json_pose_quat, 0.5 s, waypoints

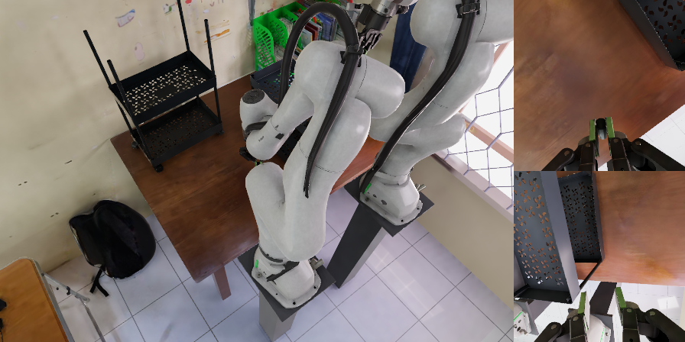R 372 -401 407, 1 34 -94, 2 -94 -34, 36. L 339 65 153, -2 -4 -100, -57 -82 4, 14. Camera -285 499 1219, 46 -32 -83, -57 -82 -1
{"right": {"position": [0.372, -0.401, 0.407], "rotation": [0.174, -0.985, -0.009, -0.004], "gripper": 0.036}, "left": {"position": [0.339, 0.065, 0.153], "rotation": [0.021, 0.954, -0.300, -0.005], "gripper": 0.014}}

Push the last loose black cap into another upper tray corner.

{"right": {"rotation": [0.175, -0.985, -0.009, -0.005]}, "left": {"position": [0.459, 0.019, 0.275], "rotation": [0.126, 0.862, -0.441, 0.215], "gripper": 0.000}}
